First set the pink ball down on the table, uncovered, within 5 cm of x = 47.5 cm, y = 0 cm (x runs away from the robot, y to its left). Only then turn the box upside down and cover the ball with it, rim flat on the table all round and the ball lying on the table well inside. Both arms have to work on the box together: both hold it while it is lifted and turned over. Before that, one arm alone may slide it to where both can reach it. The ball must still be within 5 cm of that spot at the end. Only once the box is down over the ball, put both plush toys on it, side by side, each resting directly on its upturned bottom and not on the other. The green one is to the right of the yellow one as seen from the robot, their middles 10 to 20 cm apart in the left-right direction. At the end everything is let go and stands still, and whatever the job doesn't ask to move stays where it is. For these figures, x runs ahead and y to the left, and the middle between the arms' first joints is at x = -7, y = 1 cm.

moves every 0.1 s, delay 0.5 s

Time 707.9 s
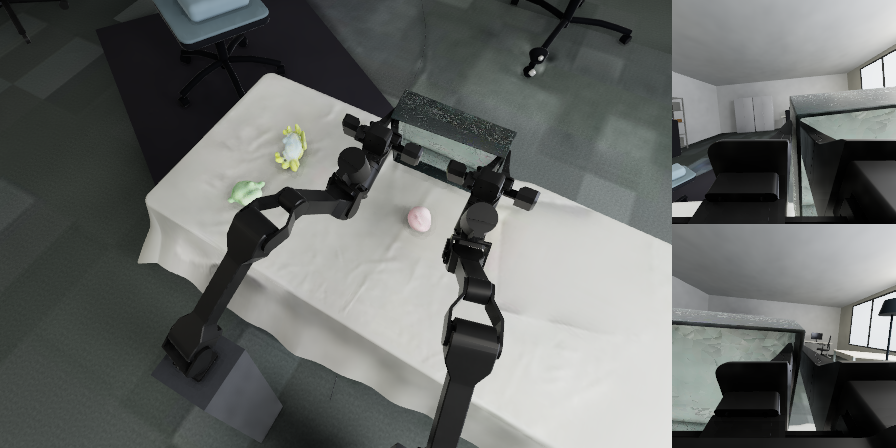C559 R592675401547465581584491447004 L539676431548466581587509452004

R503506503504500498496 L502504504504500498497
R503508503504501498496 L502505504504500498497
R503508503 L501505503503500498497
R502507502501500498496 L500504502
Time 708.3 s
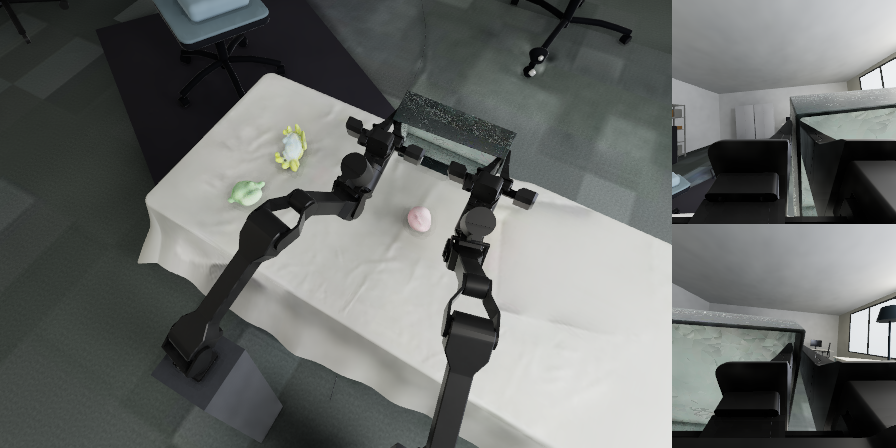C559 R594679404545457578584491446004 L541680435546458578588509453004

R502505502 L500504502502500499497
R502505502501500499496 L500503503
R501503501 L500501502
R501504501 L500501501
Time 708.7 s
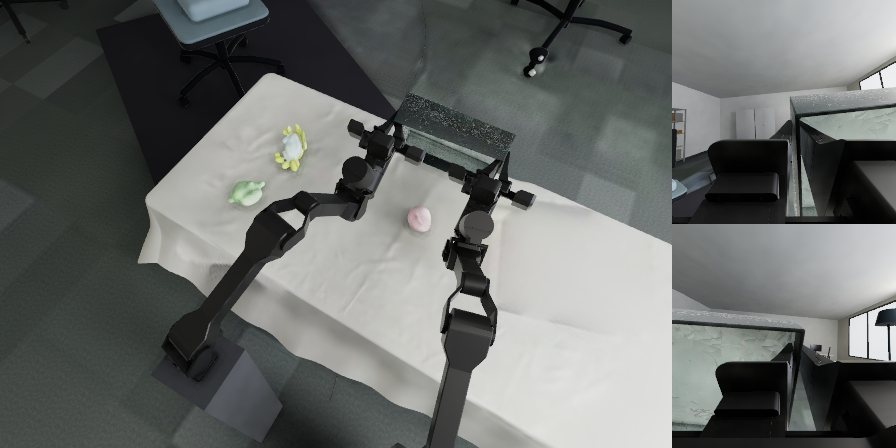C559 R595681406544453576584492446004 L542682436545454577588509454004

R502504501 L500502501
R502505501 L500502502
R502505500 L500503502
R501504501 L500502502
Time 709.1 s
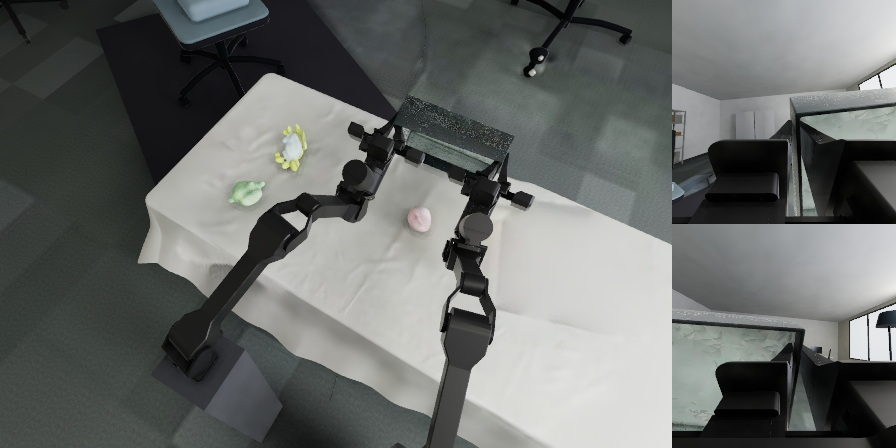C559 R595684407543451576584491446004 L542684437545452575588509453004

R501504501 L500502501
R501503501
R501504501 L500502501
R501504500 L500502501
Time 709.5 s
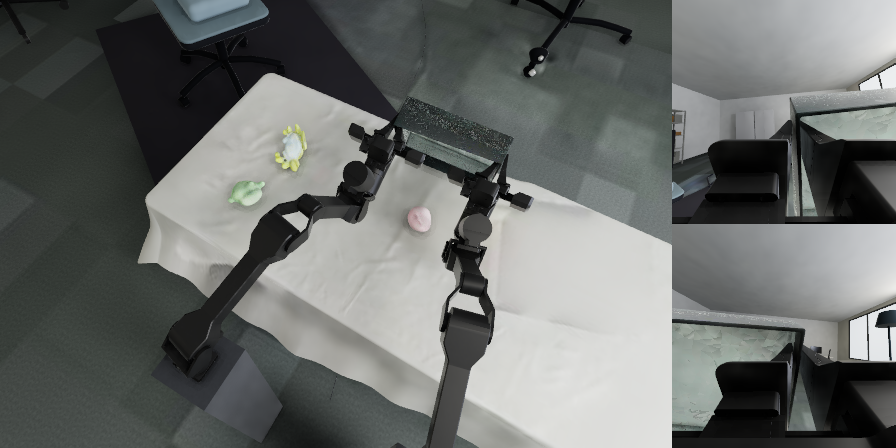C559 R595686407544451575584491446004 L543686438545452575588509453004

R501504501 L500502501
R501504501 L500502502
R501503501 L500501502
R501502500
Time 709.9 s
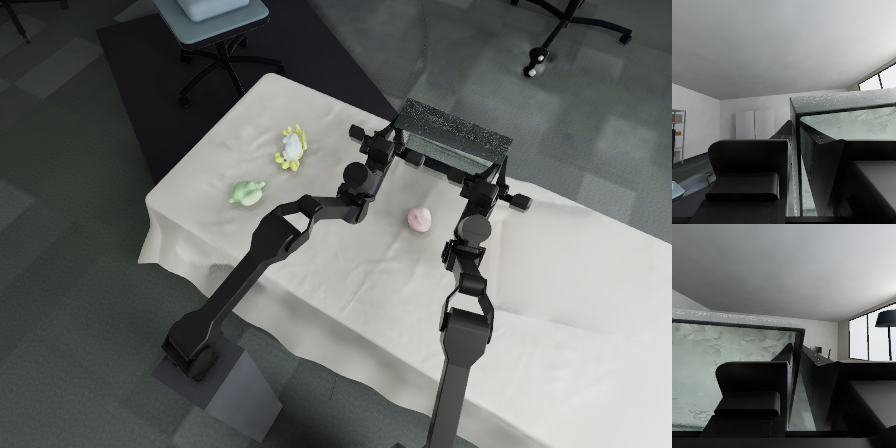C559 R596687407544451575584491446004 L543687438545452575588509453004

hold
L499498500
L499498500
hold
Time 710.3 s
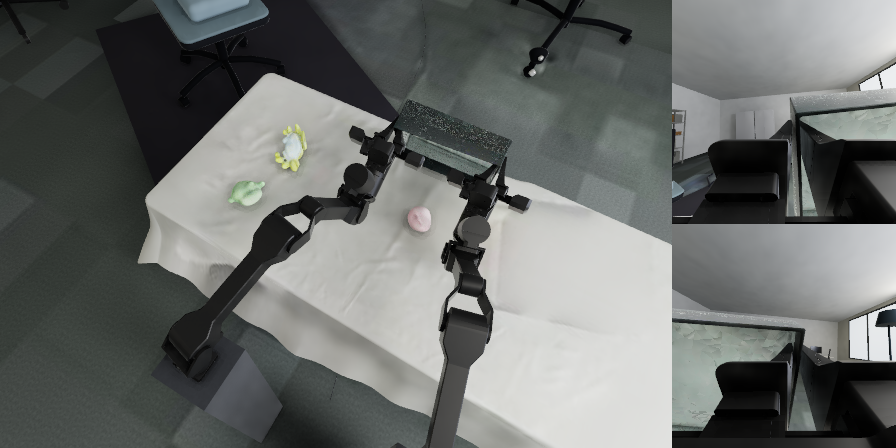C559 R596689408544451575584491446004 L543689439545452575588509454004

R499502496 L498501497
R498505494498501501496 L496504493498499501497
R495506491497500502496 L494505491497499501497
R494505490496500503496 L493505490496500502497
R493505489496500502496 L494504489496500502497
R493504489496500502496 L493505489496500503497
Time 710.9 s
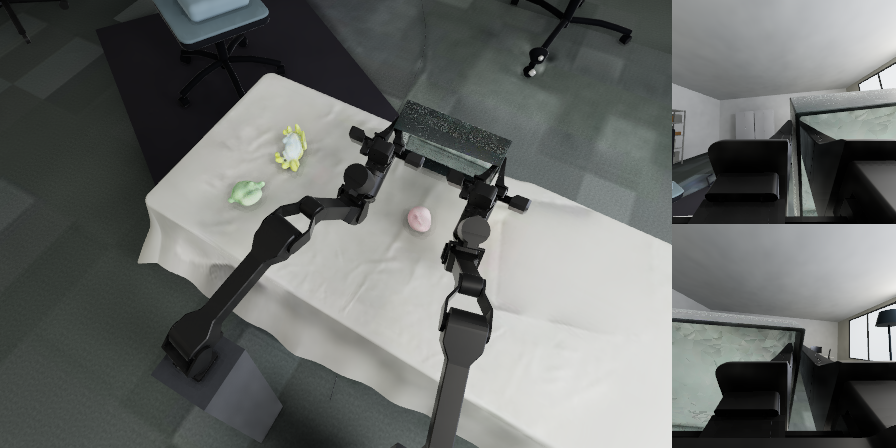C559 R596689408544451575584491446004 L543689438545452575588509453004

R493505489496499504496 L493505489495501501497
R494505489497499505496 L492506490494501500497
R493505489498499506496 L493507489493502500497
R493506489497499506496 L493507489494502500497
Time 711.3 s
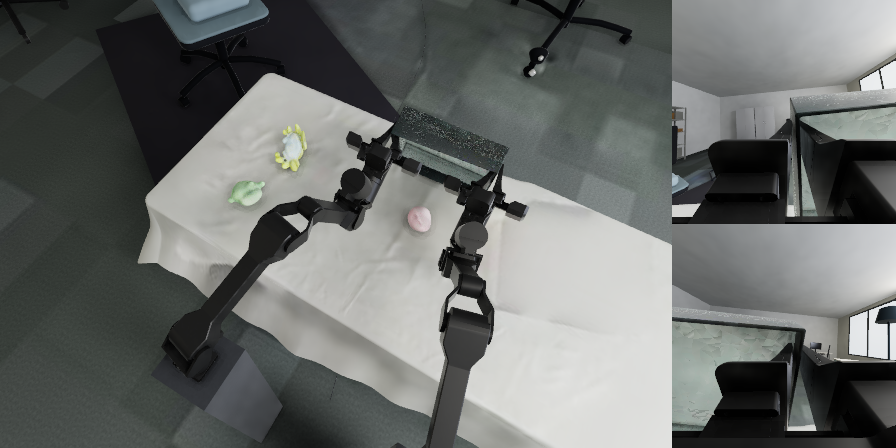C559 R594691404545455577584491446004 L541691434546456577588509453004

R493506489497498506496 L493507489494501500497
R493507489498498505496 L493508489493501500497
R493506489498499506496 L493508489493501500498
R493506490498499505496 L494507490494502499498
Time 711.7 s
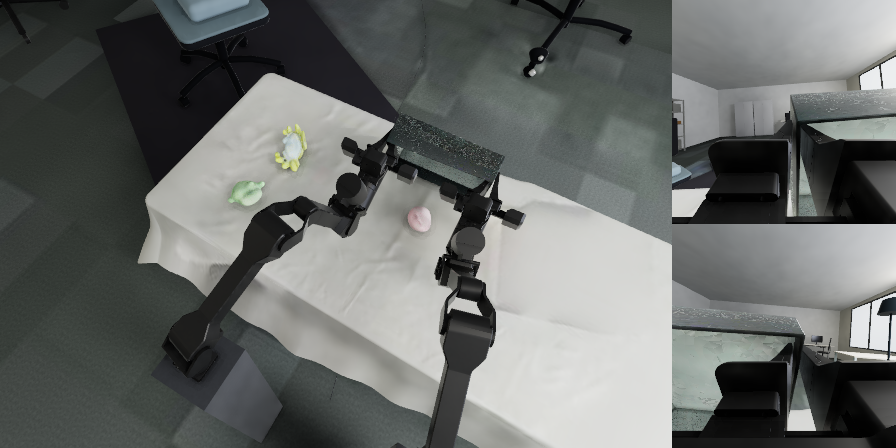C559 R591692399546461580585493447004 L538692430547462579587507452004

R494506490497499504497 L493508490495501501497
R494508490496499503497 L494508490495500502497
R494509490495500503497 L494509490495500503497
R493509490495500503497 L494508490496500502497
